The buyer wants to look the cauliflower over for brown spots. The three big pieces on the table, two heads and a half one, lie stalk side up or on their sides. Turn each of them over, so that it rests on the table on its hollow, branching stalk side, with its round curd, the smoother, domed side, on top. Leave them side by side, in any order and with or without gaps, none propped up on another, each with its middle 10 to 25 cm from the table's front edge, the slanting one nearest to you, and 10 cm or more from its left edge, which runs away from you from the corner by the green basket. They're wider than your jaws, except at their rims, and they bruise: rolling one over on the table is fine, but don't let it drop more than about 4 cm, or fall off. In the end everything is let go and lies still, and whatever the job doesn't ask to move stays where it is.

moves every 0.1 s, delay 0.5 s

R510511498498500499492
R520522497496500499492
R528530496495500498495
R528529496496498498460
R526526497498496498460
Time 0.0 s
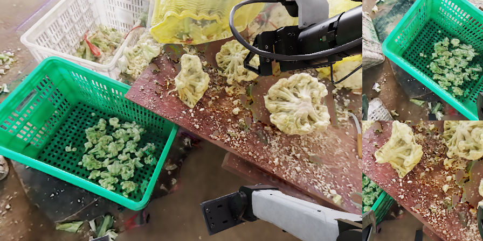C564 R555567318486588546596501527098 L420566280485587547595500531098

R525525497499494498465
R525525497499494499460
R526525498500493499460
R526525498500493499473
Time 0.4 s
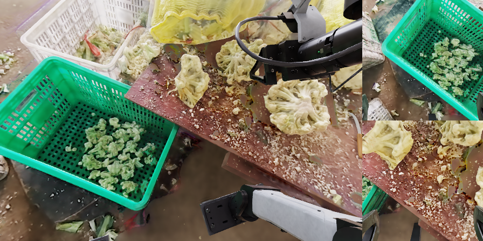C564 R564577316490592538597501523073 L420566280485587547595500531098

R526527499499492499492
R526528499499491499500
R527530499498492500500
R527531498499492500500
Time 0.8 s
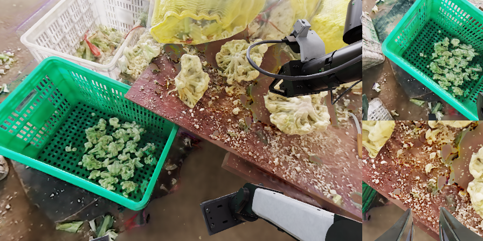C564 R574586314491594533597501523008 L420566280485587547595500531098

R527530499500491501500
R525528499500491501500
R517520501501492501500
R512517501502493501500
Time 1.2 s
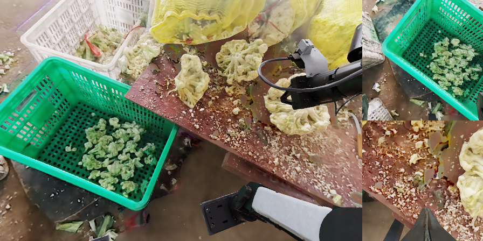C564 R584595312492595529597501525000 L420566280485587547595500531098

R510515501503493501500
R510515500502495501500
R509514500501495502500
R506512500501495502500
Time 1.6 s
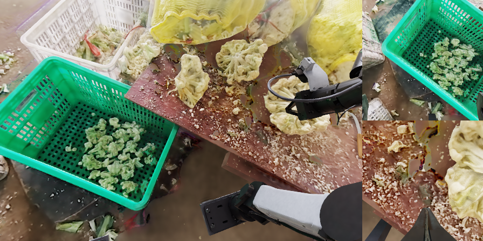C564 R594605311491596525596501528000 L420566280485587547595500531098

R504510500501496502500
R502510499501497502500
R501509500501497503500
R502509499501497503500
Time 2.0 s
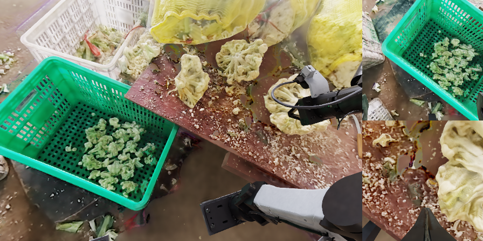C564 R598609310491596526595500531000 L420566280485587547595500531098

R501509499501497503500
R499507499501497503500
R496505500500498503500
R495504501500498504500
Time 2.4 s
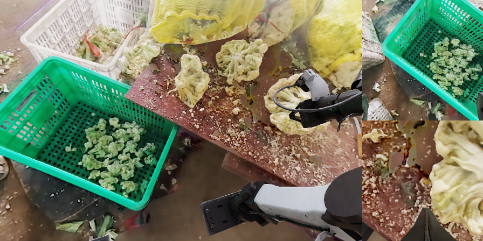C564 R601611310492596527594499533000 L420566280485587547595500531098

R495504500500498504500
R495503500500498504500
R495502500501498503500
R495501500500499503500
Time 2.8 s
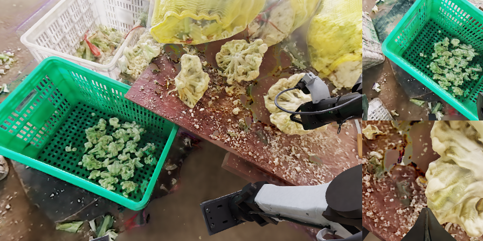C564 R602612310492596527594498534000 L420566280485587547595500531098

R496501499
R497502499
R498501498
R499501498
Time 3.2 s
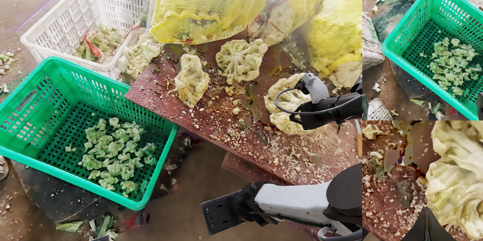C564 R602613310491596527594499535000 L420566280485587547595500531098

hold
hold
R501515501
R503530503
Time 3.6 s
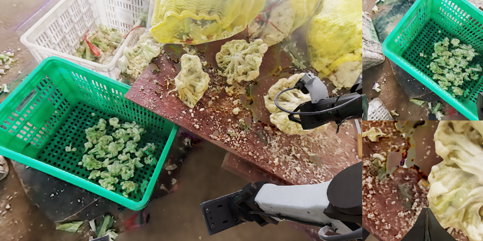C564 R601613311489595528594501535000 L420566280485587547595500531098

R503532503
R507533508
R510533513504500496500
R510526513505500496500
R517519513504500496500
R526509514505500496500
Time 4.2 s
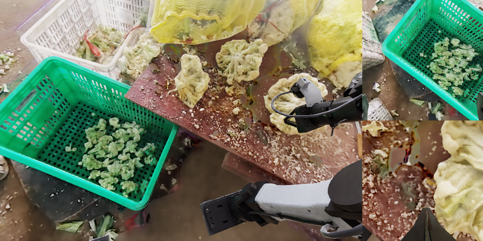C564 R600621309485596523593506535000 L420566280485587547595500531098

R532503508504500496500
R535498503504500496500
R540496499504499493500
R545497496503499491500
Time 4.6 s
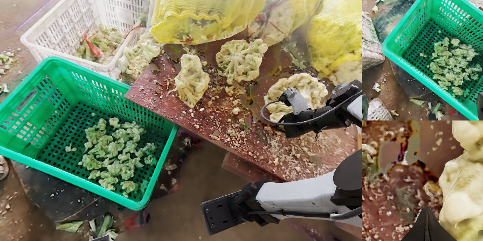C564 R601630309485596523593506535000 L420566280485587547595500531098

R545497498503498491500
R545497500502498491500
R547497501502499491500
R548497502502499490500
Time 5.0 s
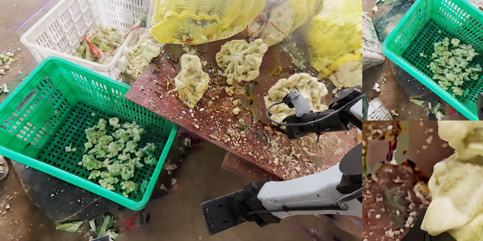C564 R606632308481595525594510533000 L420566280485587547595500531098

R550497504502499490500
R550497506502499490500
R551498509502500489500
R552498510502500489500
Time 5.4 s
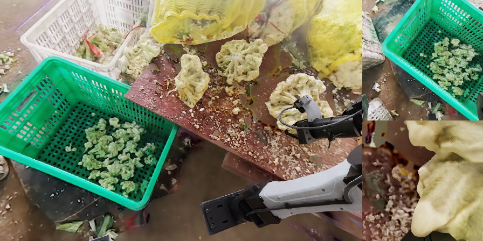C564 R613632306480595525593511534000 L420566280485587547595500531098

R551498513502500489500
R551498516502500490500
R550498519503500490500
R547498520503500490500
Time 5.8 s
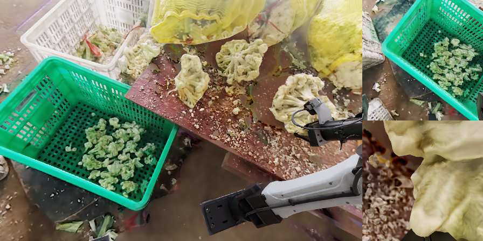C564 R622632305479594525593511535000 L420566280485587547595500531098

R544499522503500491500
R542499523502500492500
R539499527502500493500
R536499529502500493500
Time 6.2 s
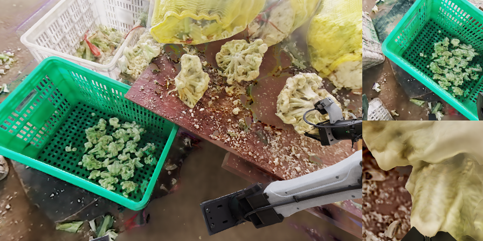C564 R632632307481595525593510535000 L420566280485587546595500531098

R531499530502500494500
R528500531502500495500
R519500526502500496500
R514500527501500497500
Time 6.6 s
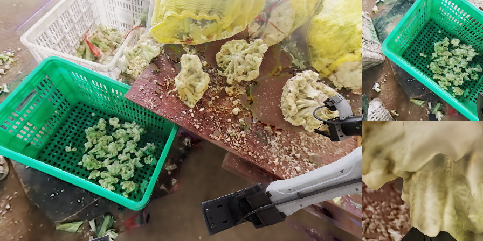C564 R642632311483595525594507534000 L420566280485587547595500531098

R510500527
R511499529501499497500
R507500525502499497500
R503500523
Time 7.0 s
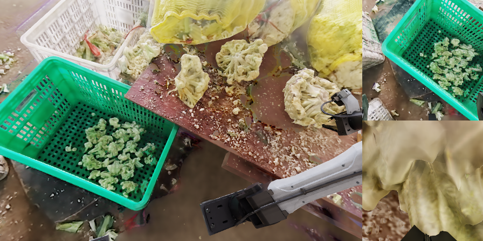C564 R651632316486595527594504534000 L420566280485587547595500531098

R502500522
R503500524
R503500525
R502500525
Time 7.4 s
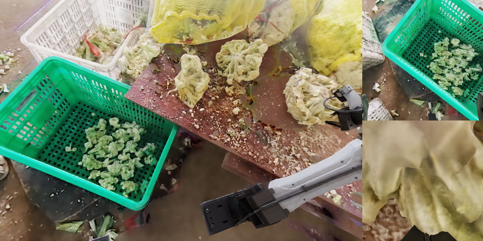C564 R654632320487596526594503534000 L420566280485587546595500531098

R502500525
R500500522
R497500519
R496500517
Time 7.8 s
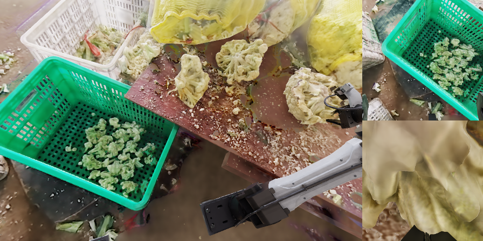C564 R656632322487596526594503534000 L420566280485587546595500531098

R496500517
R496500517
R497500517
R496500516
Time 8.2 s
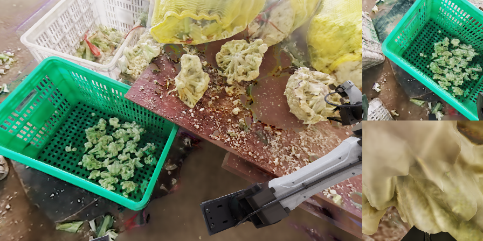C564 R657632324488596526594502534000 L420566280485587546595500531098

R495500513
R495500507
R495500503
R495500500
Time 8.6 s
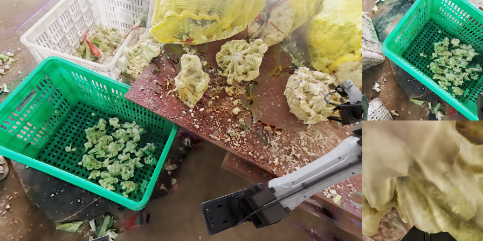C564 R657632325489596526594502533000 L420566280485587546595500531098

R496500500
R496500499
R496500499
R496500499
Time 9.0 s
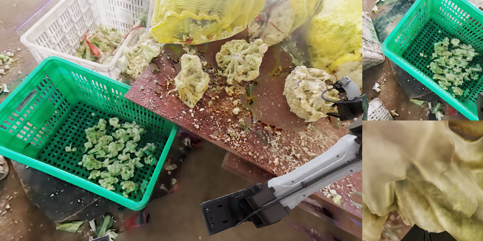C564 R658632329491596527594499534000 L420566280485587546595500531098

R496500499
R496500499
R497500499
R497500499
R498500499
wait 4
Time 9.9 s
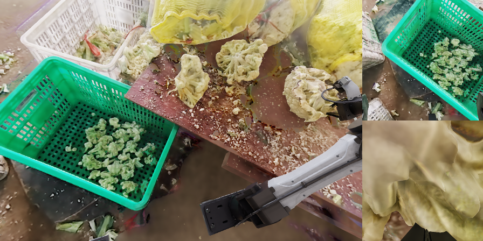C564 R657632329490596528594500534000 L420566280485587546595500531098

R506492487499501499500
R511484475499502498500
R508469465497506491514
R508455457494510483505
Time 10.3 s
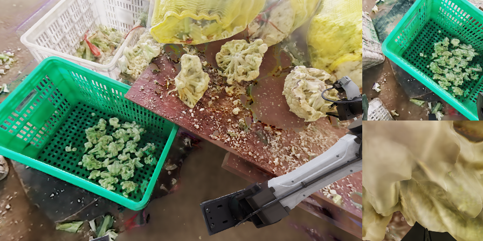C564 R656632329489595528594501534000 L420566280485587546595500531098

R505443458492513474520
R510434464493516465515
R507444473493518463540
R500457483493518464540
R507470489494516469531
R509475494496517469540
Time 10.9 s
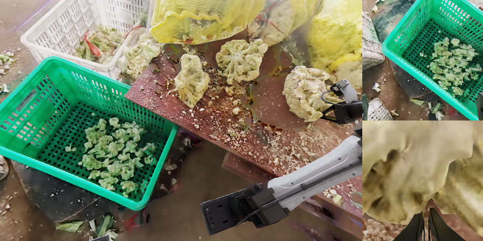C564 R648626321487596525594505533009 L420566280485587546595500531098

R508475497498518468534
R507475497499518469518
R504471504503517467500
R505471508507518466500
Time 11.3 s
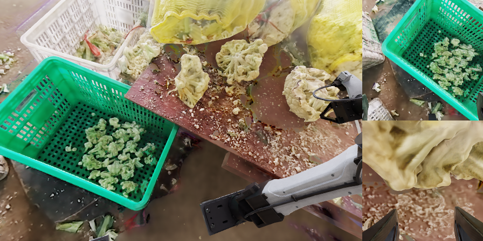C564 R636614317509597521595486527062 L420566280485587546595500531098

R507474507507518468500
R507474511511518467500
R508473515514519465500
R511473512514519468500
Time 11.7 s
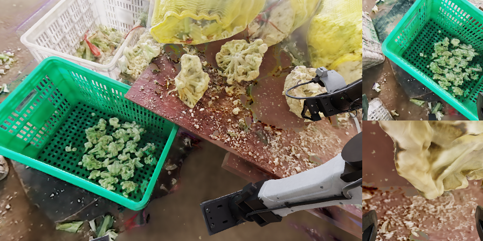C564 R627614320524595517593472524095 L420566280485587546595500531098

R510470517517519467500
R512468518520520467500
R514468514519519470500
R514467513521518471500
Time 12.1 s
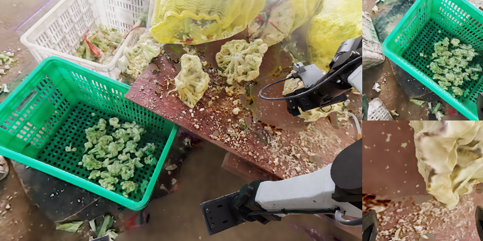C564 R616615324541590518587456521095 L420566280485587546595500531098

R518466512522519471500
R516468510521518472500
R517468509520517476500
R520469507519517477500
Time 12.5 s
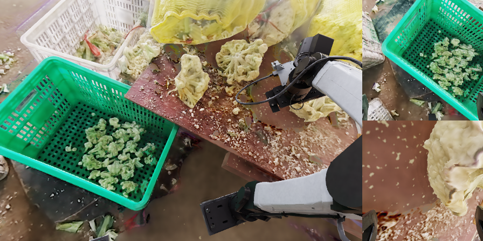C564 R607617329556580521579441516095 L420566280485587546595500531098

R521472505518517479500
R519474503517516480500
R518474503516515481500
R517473503516515481500
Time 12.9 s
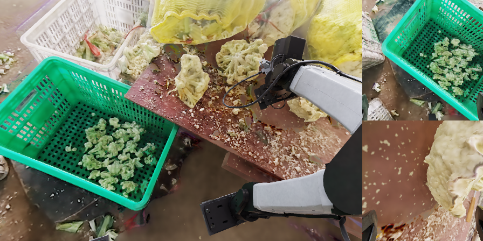C564 R603616333567569527571429507095 L420566280485587546595500531098

R517473503516515481500
R517474501516515482500
R520474499515514484500
R522472498514513486500
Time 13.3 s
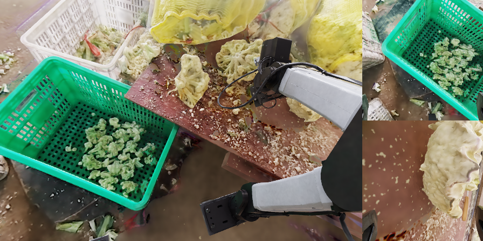C564 R602616335573562528565424500095 L420566280485587546595500531098

R522472497513513487500
R522472497512512487500
R522473497512512488500
R520475496510511489500
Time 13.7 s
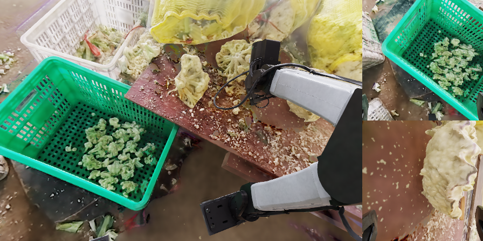C564 R600617336577557529560420496095 L420566280485587546595500531098

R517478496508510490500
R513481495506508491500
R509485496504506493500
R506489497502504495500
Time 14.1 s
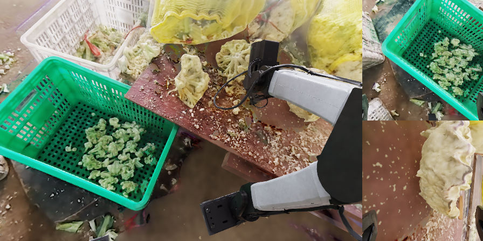C564 R601615337579553530558419491095 L420566280485587546595500531098

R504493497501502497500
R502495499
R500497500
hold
